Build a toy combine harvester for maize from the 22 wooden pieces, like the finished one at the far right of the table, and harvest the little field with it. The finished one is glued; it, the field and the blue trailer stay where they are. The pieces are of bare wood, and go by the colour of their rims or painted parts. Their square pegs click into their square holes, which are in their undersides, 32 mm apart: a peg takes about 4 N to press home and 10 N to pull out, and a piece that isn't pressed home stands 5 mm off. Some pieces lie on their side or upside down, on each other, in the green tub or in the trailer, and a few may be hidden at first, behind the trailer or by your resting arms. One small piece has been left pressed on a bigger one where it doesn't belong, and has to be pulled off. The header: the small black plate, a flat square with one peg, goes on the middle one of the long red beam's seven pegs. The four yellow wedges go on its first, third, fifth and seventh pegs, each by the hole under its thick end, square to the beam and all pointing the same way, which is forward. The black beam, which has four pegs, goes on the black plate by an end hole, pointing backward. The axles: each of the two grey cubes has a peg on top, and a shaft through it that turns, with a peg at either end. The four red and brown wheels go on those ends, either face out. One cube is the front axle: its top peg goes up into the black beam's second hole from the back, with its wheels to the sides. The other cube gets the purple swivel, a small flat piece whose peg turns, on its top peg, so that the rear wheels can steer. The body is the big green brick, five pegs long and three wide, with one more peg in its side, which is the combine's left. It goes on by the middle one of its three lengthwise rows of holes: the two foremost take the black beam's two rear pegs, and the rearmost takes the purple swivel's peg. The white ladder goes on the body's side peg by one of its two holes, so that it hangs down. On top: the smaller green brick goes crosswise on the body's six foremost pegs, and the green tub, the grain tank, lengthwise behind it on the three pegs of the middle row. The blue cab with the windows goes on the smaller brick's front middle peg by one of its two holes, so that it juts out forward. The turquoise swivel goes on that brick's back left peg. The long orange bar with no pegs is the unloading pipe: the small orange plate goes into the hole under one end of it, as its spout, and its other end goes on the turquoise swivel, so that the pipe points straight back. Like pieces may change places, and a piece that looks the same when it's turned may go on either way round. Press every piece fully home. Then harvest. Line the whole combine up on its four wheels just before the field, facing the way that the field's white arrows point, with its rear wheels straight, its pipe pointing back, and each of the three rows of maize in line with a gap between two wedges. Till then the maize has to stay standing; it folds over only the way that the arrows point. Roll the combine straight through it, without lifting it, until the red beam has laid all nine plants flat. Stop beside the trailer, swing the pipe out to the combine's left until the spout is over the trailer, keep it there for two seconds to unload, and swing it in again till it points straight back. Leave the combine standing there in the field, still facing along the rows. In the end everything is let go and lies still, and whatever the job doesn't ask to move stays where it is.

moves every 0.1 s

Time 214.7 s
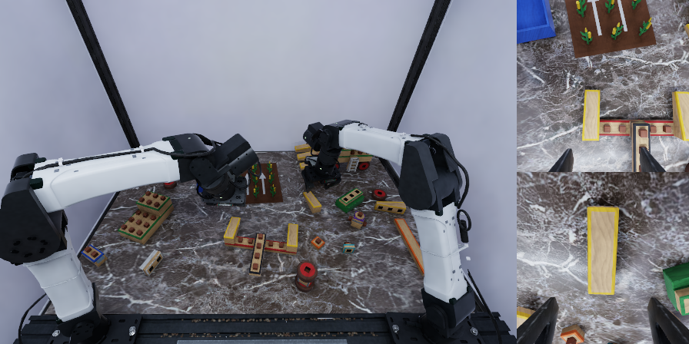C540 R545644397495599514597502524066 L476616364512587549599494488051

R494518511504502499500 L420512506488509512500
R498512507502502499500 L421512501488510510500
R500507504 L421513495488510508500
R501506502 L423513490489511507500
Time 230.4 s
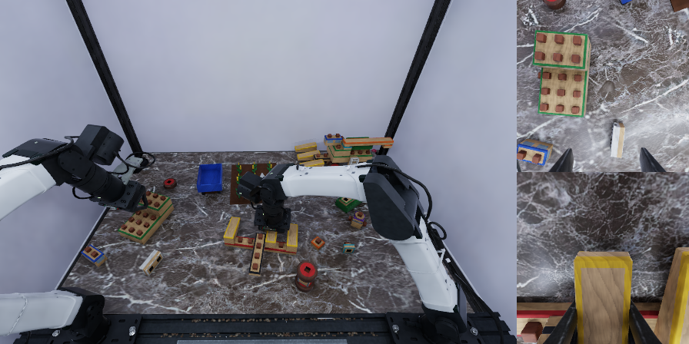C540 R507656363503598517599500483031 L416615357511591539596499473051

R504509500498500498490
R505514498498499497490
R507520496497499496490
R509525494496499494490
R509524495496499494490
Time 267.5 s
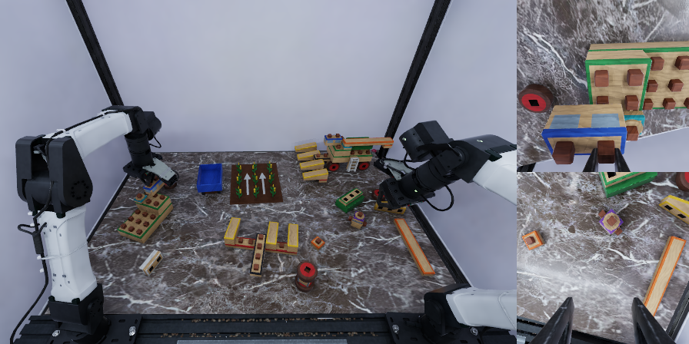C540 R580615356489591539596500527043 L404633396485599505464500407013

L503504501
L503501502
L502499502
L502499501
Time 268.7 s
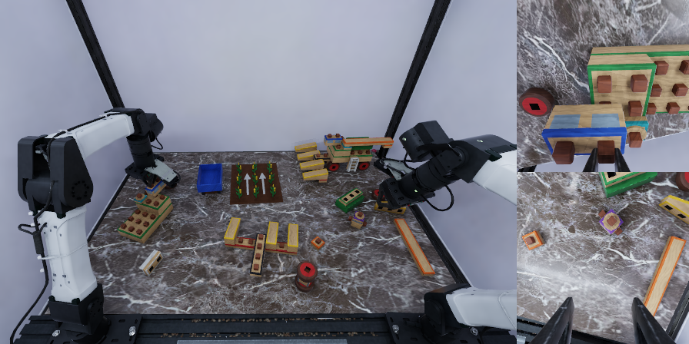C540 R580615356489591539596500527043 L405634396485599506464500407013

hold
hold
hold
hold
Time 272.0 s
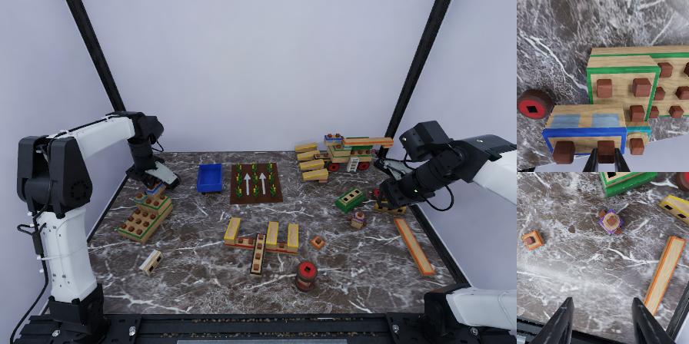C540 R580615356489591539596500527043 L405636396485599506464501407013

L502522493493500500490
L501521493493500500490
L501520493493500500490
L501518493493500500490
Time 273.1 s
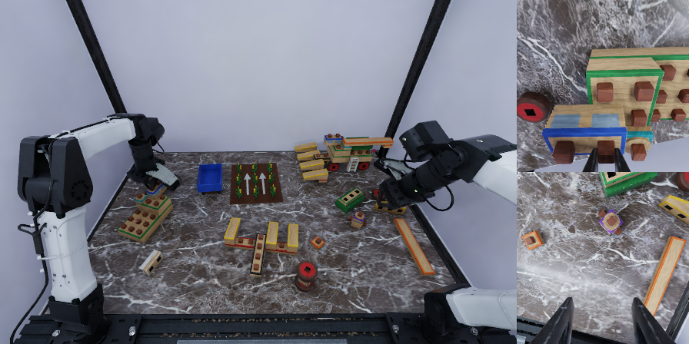C540 R580615356489591539596500527043 L405637396485599506464500407013

L500494500
L500494500
L500495500
L500495500
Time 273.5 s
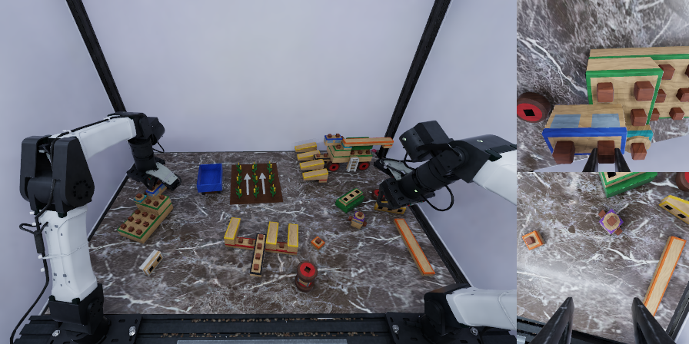C540 R580615356489591539596500527043 L405637396485599505464499407013

L501496500
L501497501
L501497502
L500498502
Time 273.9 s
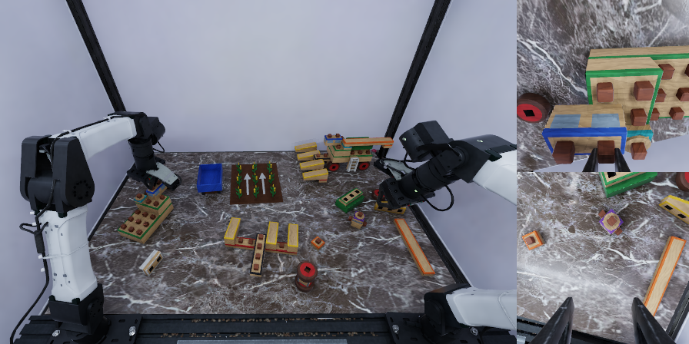C540 R580615356489591539596500527043 L405637396485599504464498407013

L500498502
hold
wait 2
R498500507497506501525 L500501501501500500514
R497500514495512503525 L500503501501500500513
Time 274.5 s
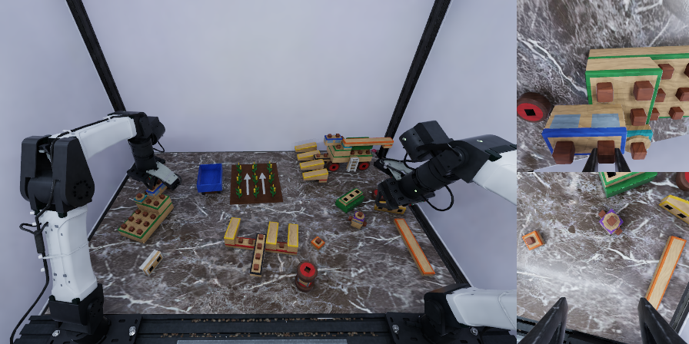C540 R580615356489591539596500527052 L405636396485599505464499407013

R494500524491521506516 L500503501501500500512
R492497533489528508500 L500503501
R492497539487535509500 L502484500
R492497541486540509500 L505465499
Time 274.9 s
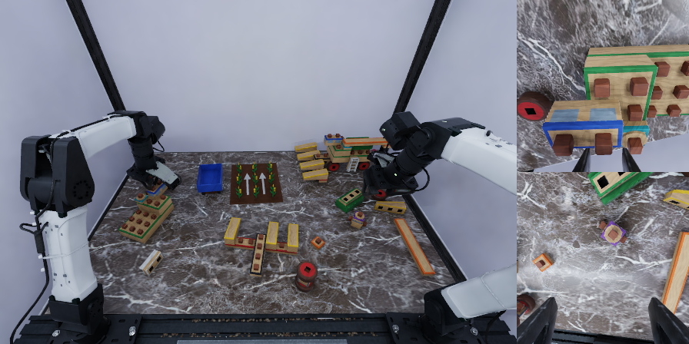C540 R577618368492596528600508502068 L406634396485599506464500407024

R493500540485544508500 L509442495505491497500
R494503538485546507500 L511433487507482495500
R495513536484547505500 L510444472507471492500
R496521533484547504500 L509451463509463489500
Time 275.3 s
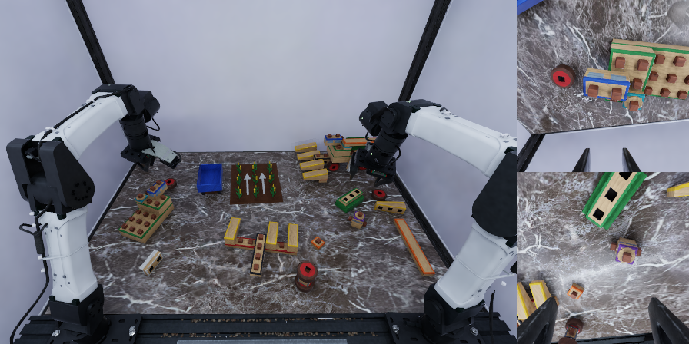C540 R574621383495598517592511462068 L408614396487598515479512403024

R497534531484546502500 L510464458510458486500
R498544529485545501500 L511476458510455484500
R500550520488539500500 L512492460508454481500
R500551514491532499500 L513502464508454480500
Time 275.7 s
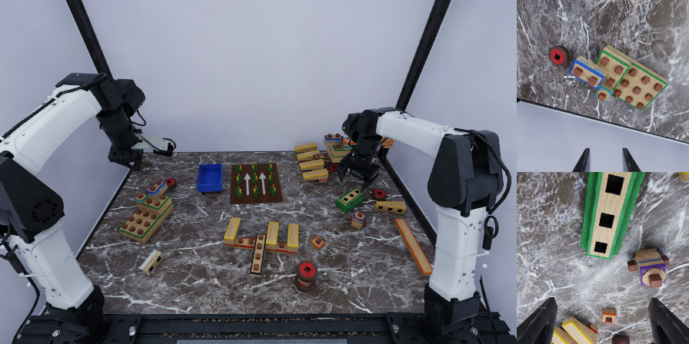C540 R573635392499600504573503432068 L410604383491597521514522404024

R500539509496522499500 L513508468509453478500
R500532506498515500500 L514509472511453477500
R501522502499509500500 L514511474511453476500
R502513501499506500500 L514513476511454475500
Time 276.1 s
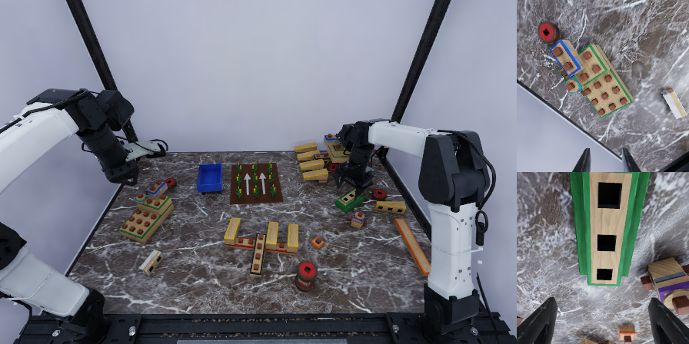C540 R573646394499600501561501420068 L411605368498596527561523424024

R501506500499504500500 L514517480509457475500
R501504499499504499500 L513520483508460475500
R501504498498503499500 L513521490507466477500
R502504497498503499500 L512523494506470480500
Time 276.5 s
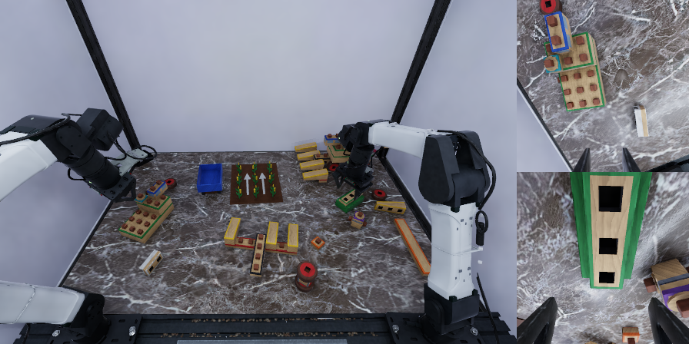C540 R573646394499600501559501419068 L413609358504594534588513453024

R502504497 L512521499505476483500
R501503498 L511520502504480485500
R501501498 L509515506504487488500
R501501498 L508511509503492492500
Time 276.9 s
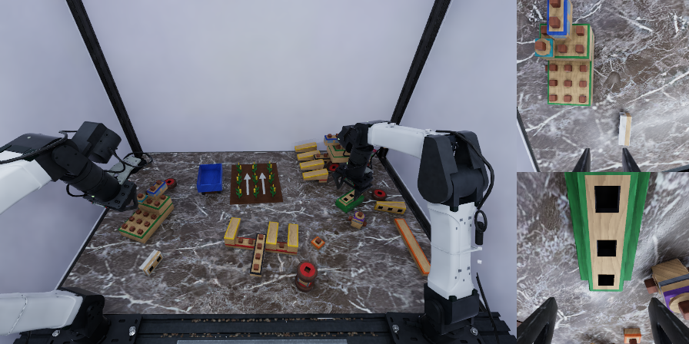C540 R573647394499600500557501418068 L414613355508593537595504470024

L508507510503496494500
L507507510502498496500
L507508509502500496500
L506508509502500497500
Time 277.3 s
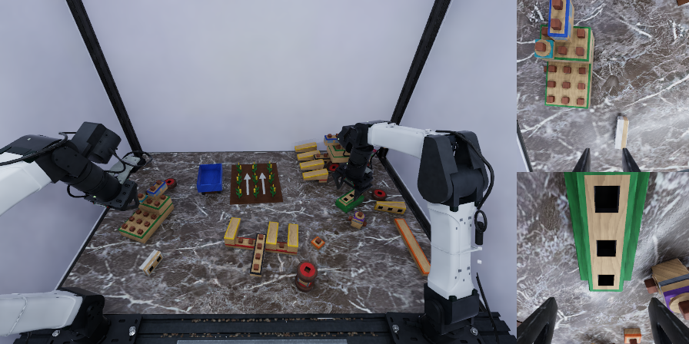C540 R573647394499600500557501418068 L414613356508592538596502473024

L506507508502500497500
L504503507
L503501505
L501501503
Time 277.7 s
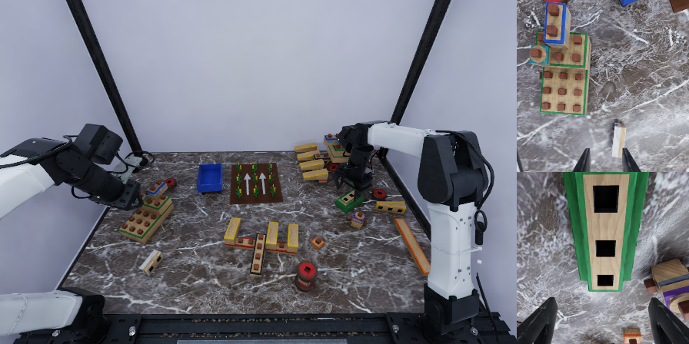C540 R573647394499600500557501418068 L416615358511591540596500473024

hold
L499502499
L499502499
L499502499
L499501499
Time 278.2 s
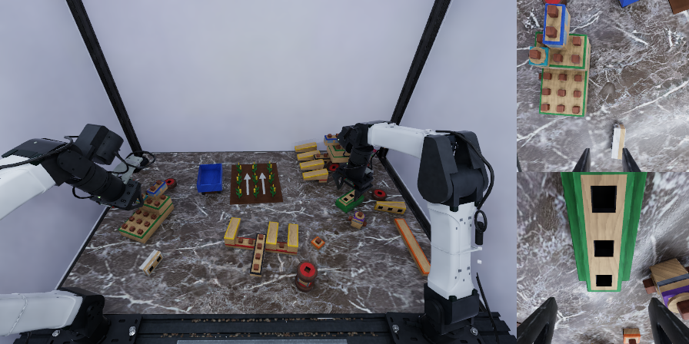C540 R573647394500600500557500418068 L416615358511591540596500473024

hold
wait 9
R500504499
R500508498
R499513499
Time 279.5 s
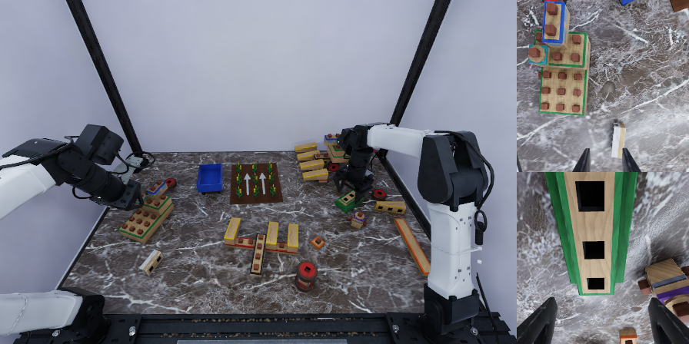C540 R573648392500600498557498418068 L416615358511591539596500473024

R498514504503499500500
R497513508504499501500
R498513509504499501500
R498513510504500501500
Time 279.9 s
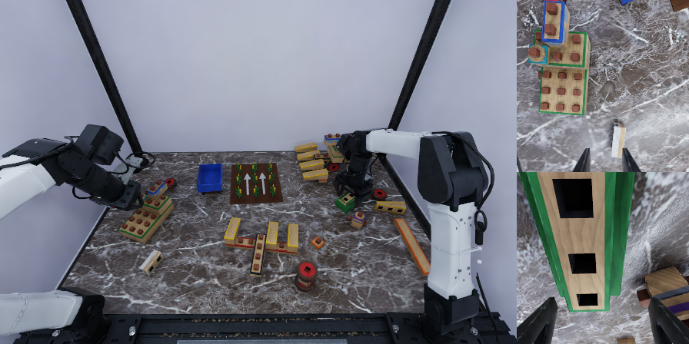C540 R574652391501600497557497418068 L416615357511591539596500473024

R498515509504499501500
R498517508503499501500
R498518508
R497518509
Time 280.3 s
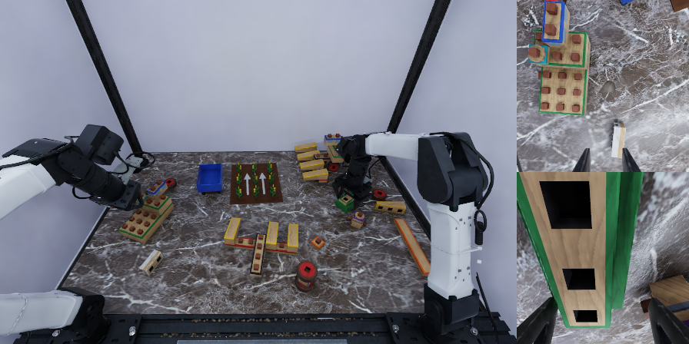C540 R573655391500600498557498418068 L416615357511591539596500473024

R497520508
R498520506
R500518503
R501516499
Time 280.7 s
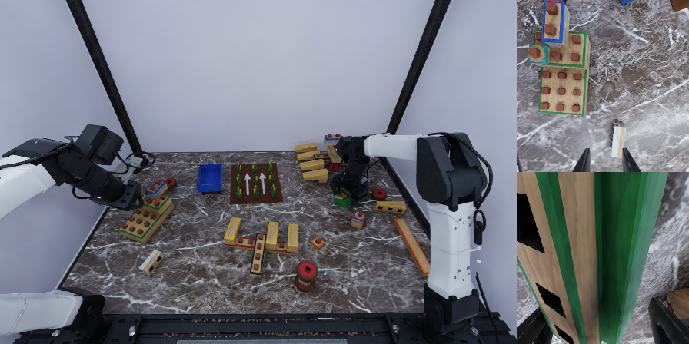C540 R572657394498600503558503418068 L416615357511591539596500473024

R502515497497500498500
R503514496497500498500
R503514496497500498500
R503513495496500498500
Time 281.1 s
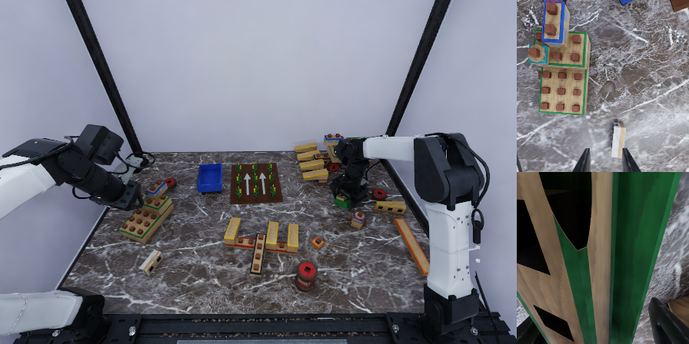C540 R572659394499600502558502418068 L416615357511591539596500473024

R501506498
R499493505
R498493505
R498493505
R501493505
R504493505503499501500
R504493505503499501500
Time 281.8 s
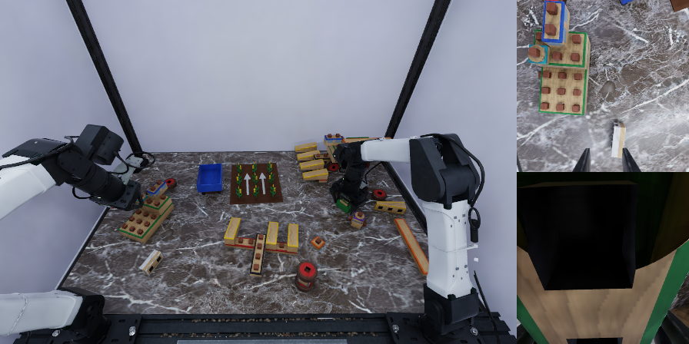C540 R573662392501600498558498419068 L416615357511591539596500473024

R504493505
R503493504
R503493504
R503493504
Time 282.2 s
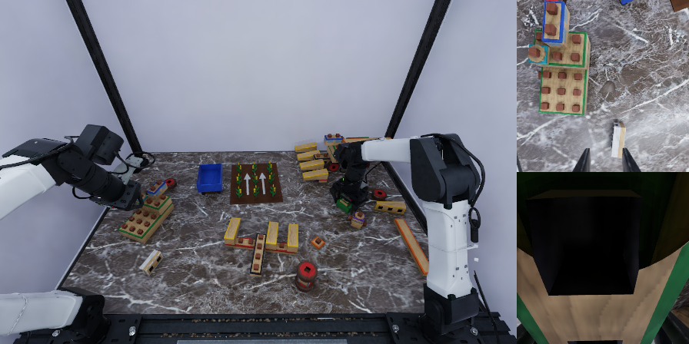C540 R573662392501600498559498419068 L416615357511591539596500473024

R502493504
R502493504
R500493504
R498494504
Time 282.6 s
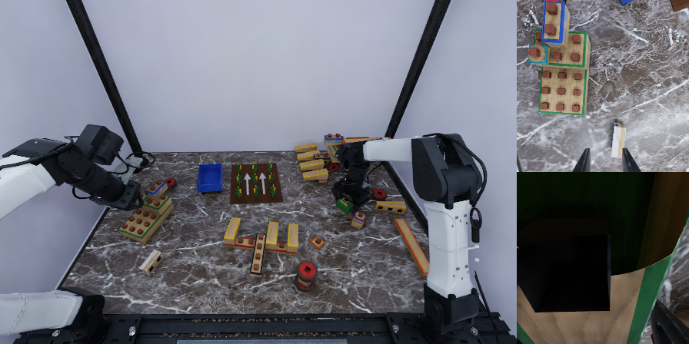C540 R575662392501600498558498419068 L416615357511591539596500473024

R497494503
R497494503
R497495503
R497497502
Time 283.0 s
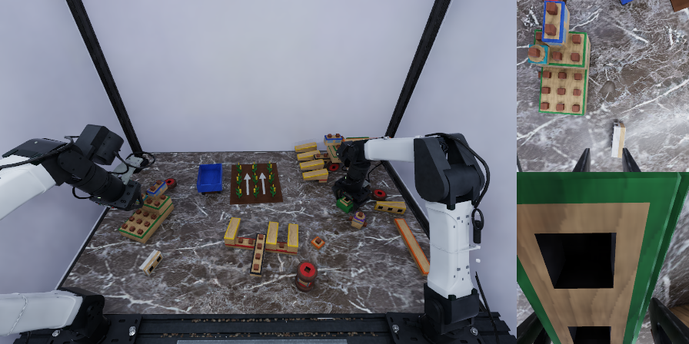C540 R575661393500600500558500419068 L416615357511591539596500473024

R497500501
R498501501
hold
R499501501500500500460 L508486504504504497540
R499500501500500500460 L517472508508508493540
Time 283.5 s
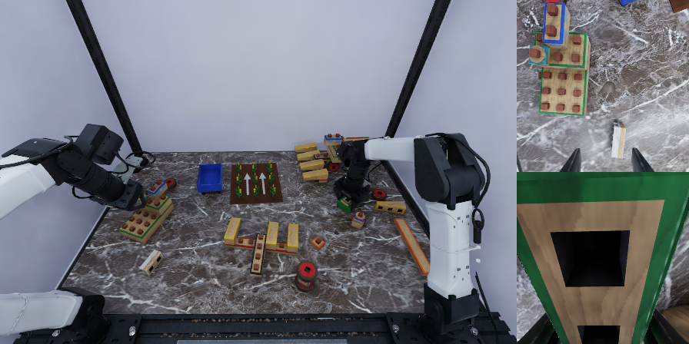C540 R575661393500600500558500419053 L416614358512591541596500473051

R499501500499500500460 L532458512515515487540
R500500500499500500460 L545453513520521483523
R497483502500498501460 L555461510525527480516
R494465503501497501460 L560465509529530478505
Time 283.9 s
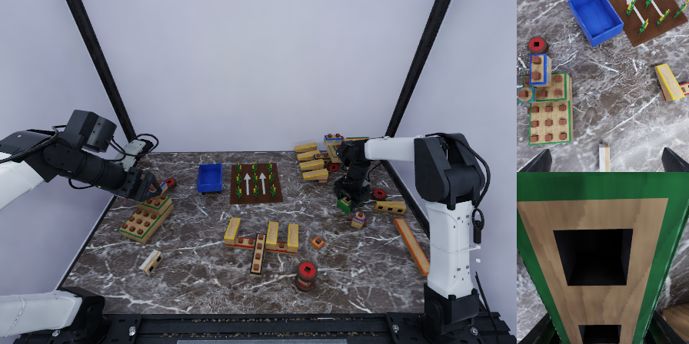C540 R575660393500600500558500419052 L426603361531580552590493456085

R480444510505491505490 L560469505532532477500
R466431515509484509490 L559475500533533478500
R455423513511478512490 L556473494534534479500
R449421508512474514490 L554468488537534479500
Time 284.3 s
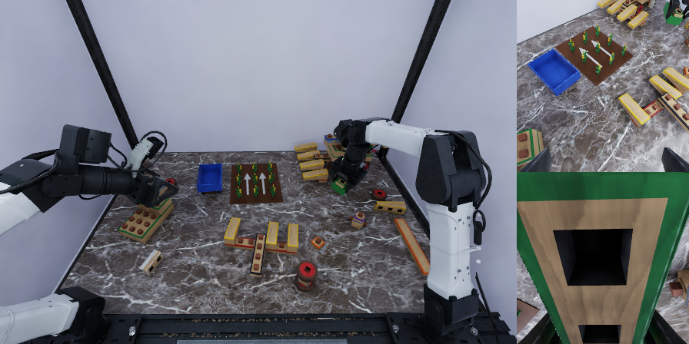C540 R566641401493599511568513428052 L441599360559557557573492432085

R444432503514470515490 L550464480539534480500
R438443501516466516490 L546463473540534480500
R431460501518463517490 L539464465541534481500
R425471506522461518490 L534466460541533482500
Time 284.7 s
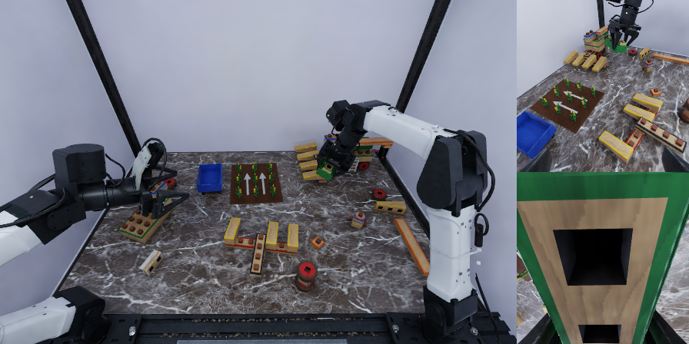C540 R549627401476595520583530454052 L452593353582527550550507413085

R422476509526460519490 L528469458538530485500
R421477510530459520490 L524472458536527487500
R422475504532459521490 L524478471527520490500
R422470502534459522490 L526485483519513493500
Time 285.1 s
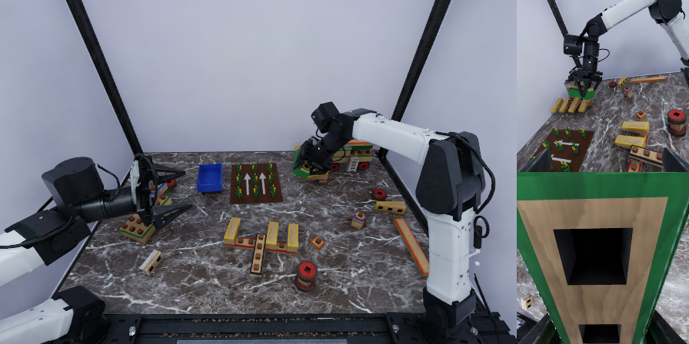C540 R529625401454585525587548494052 L459586343594505534531528409085

R423464496536460522490 L521491492512508495500
R424459492537460523490 L512497498507504497500
R427455485539460523490 L503500502505500498500
R430453480539461523490 L500501501503499499500
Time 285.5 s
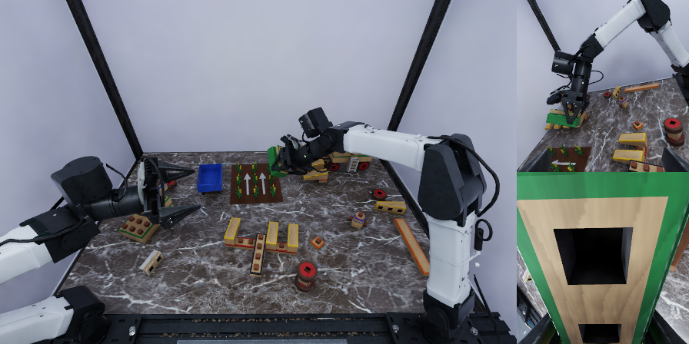C540 R509621397433569526573557538052 L464585342596502528526532409085

R436451473540462523490 L500501500503499499500
R439449468541462524490
R445448461542463525490 L500502499
R449446457543463525490 L500502499
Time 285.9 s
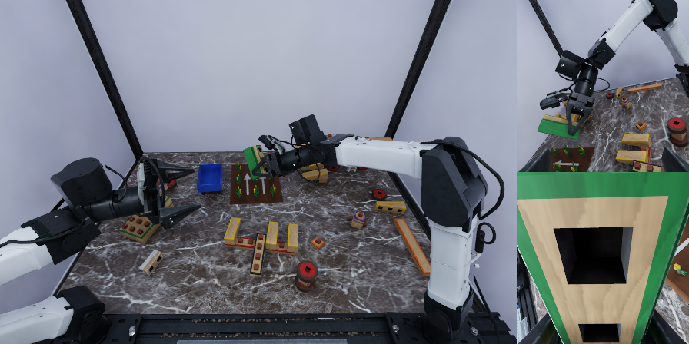C540 R493615388416550518546549574052 L463585342596500529527534410085

R455446451544464526490
R459445447545464527490
R466446442545465528490
R471448439545466528490
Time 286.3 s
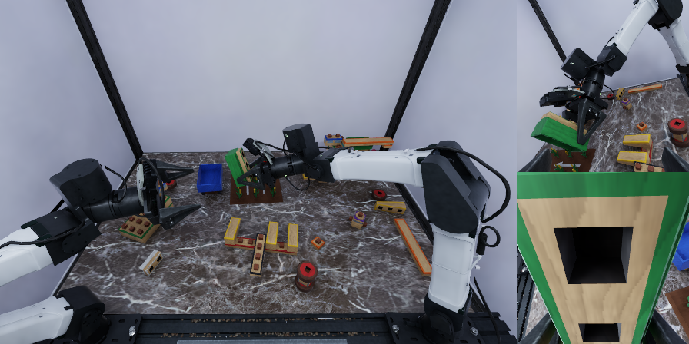C540 R481608373405530504512525596052 L463585342596500529527535410085

R478451438544468529490
R483453437543470529490
R489458443538474527490
R494462450534478525490
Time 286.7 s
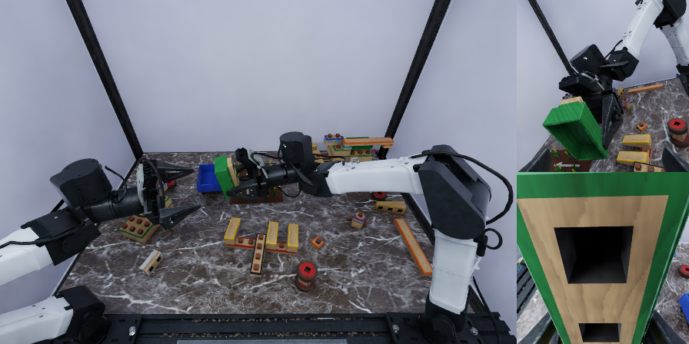C540 R475601358402513485484493598052 L463585342596500529527535410085

R498467460528482521490
R501471466524485518490
R503476475517489514490
R504481482512492511490
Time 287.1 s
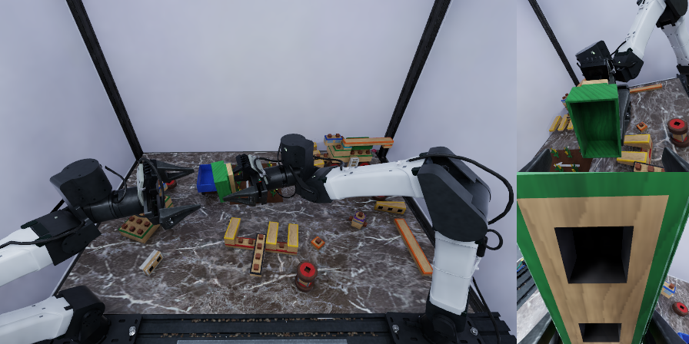C540 R474596351403505476475473593052 L463585342596500529527535410085

R504485487508495508490
R503488490506496506490
R503489490505496505490
R503489491505496505490
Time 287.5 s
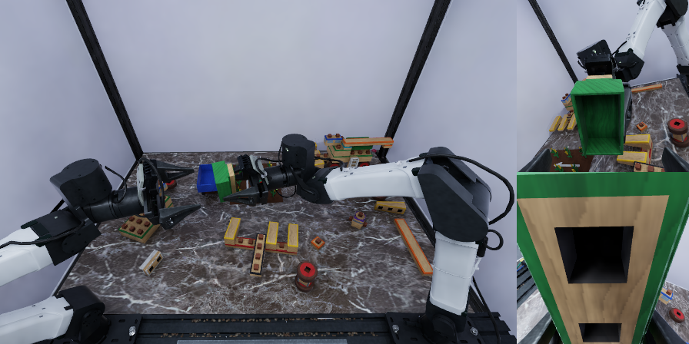C540 R474595350403503474475470592052 L463585342596500529527535410085

R503490491504497504490
R502493494503498503490
R501497497
hold
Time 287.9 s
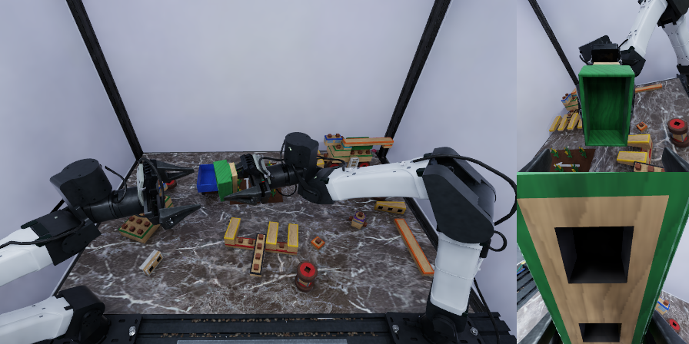C540 R475592347404500471473465590052 L463585342596500529527535410085

R499503501
R499504502
R499504502
R499504502
R499504501
R499504501
R499503501
R500503501
R500503501
R500503501
R500503501
R500503500
R500503500
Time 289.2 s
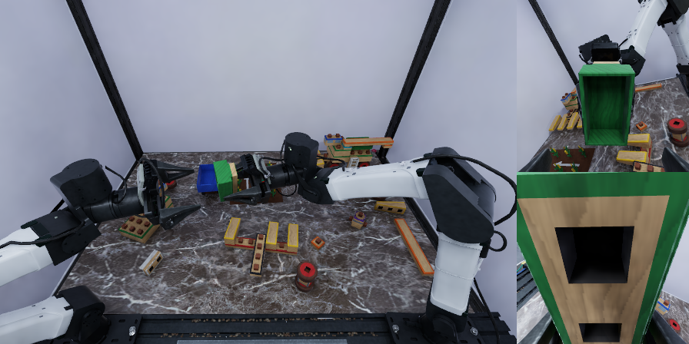C540 R475592347404500471473465590052 L463585342596500529527534410085

R500502500
R500502501
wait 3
L504495501501501500500
L508490503
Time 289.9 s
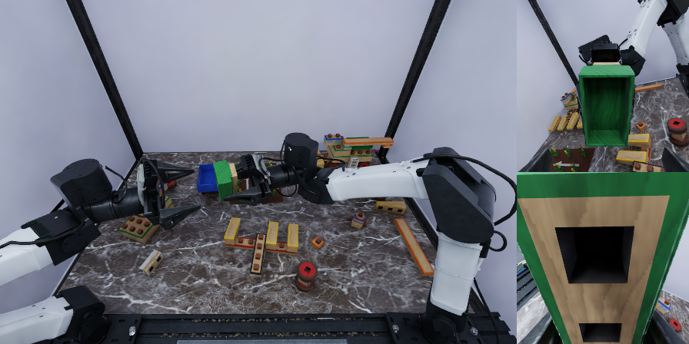C540 R475592347404500471473466590052 L464586342596500528527534410085

L513489504502501500500
L516485505504501500500
L516483506505499499500
L514482507506499498500
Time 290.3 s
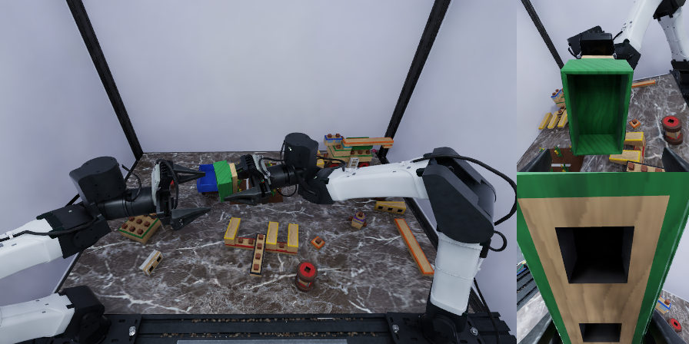C540 R475592347404500471473466590052 L469589343596506526523532408085

L512478506507498496500
L512476508507498495500
L513475508507498495500
L514474508507498495500
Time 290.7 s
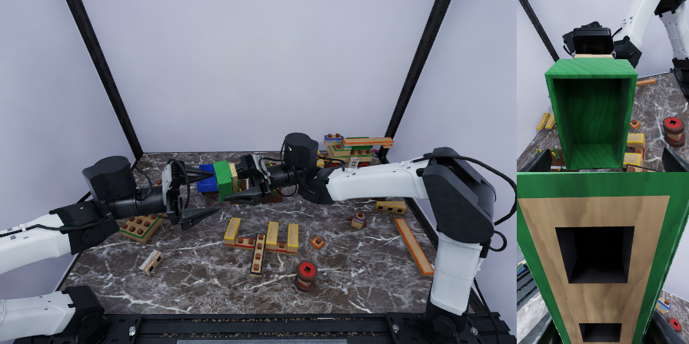C540 R475592347404500471473466590052 L473590344596507526522532408085

L513477507507498494500
L513482506507498494500
L508482505507498494500
L504481504507498494500
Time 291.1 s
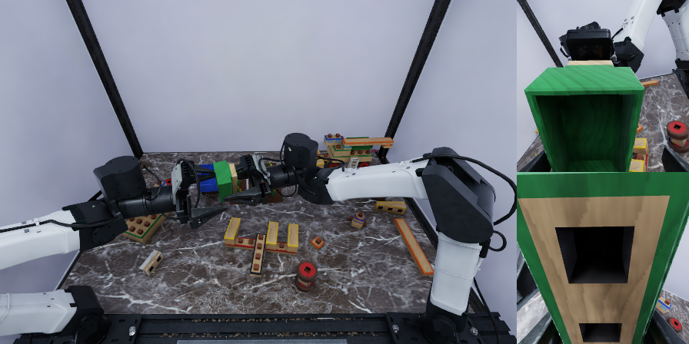C540 R475593347404500471473466590052 L477590345596506526523533408085

L501480503506498495500
L500482503506499495500
L500483502505499496500
L500483502505499496500
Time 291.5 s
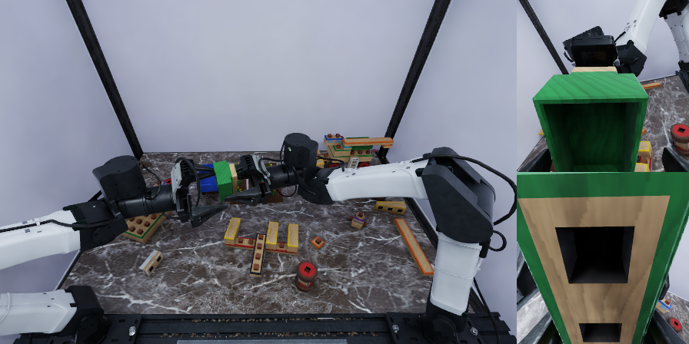C540 R475593347404500471473466590052 L477589345596504527524534409085

L500485502504500496500
L500487501503500497500
L500489501502500498500
L500492501
